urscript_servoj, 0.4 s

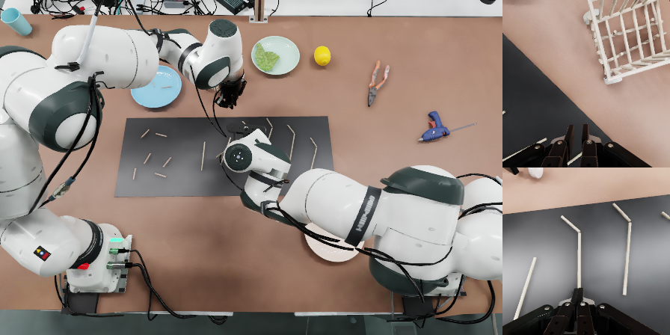R joints -76 -49 140 -107 9 153 74, 337 54 16, 44 -4 -90, -9 -100 0, 3. L joints -36 30 -6 -106 5 136 -93, 492 107 92, 2 0 -100, 74 -67 1, 15. Camera -105 33 1017, 36 0 -93, 1 -100 0
servoj([-1.3311, -0.8604, 2.4394, -1.8742, 0.1622, 2.6704, 1.2845]) # right
rq_move(247) # right
servoj([-0.6260, 0.5270, -0.1114, -1.8472, 0.0909, 2.3793, -1.6177]) # left
rq_move(212) # left

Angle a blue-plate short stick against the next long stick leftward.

servoj([-1.3114, -0.8208, 2.4148, -1.8771, 0.1443, 2.6329, 1.2866]) # right
rq_move(192) # right
servoj([-0.5580, 0.4594, -0.0562, -1.9315, 0.0260, 2.3888, -1.7035]) # left
rq_move(211) # left
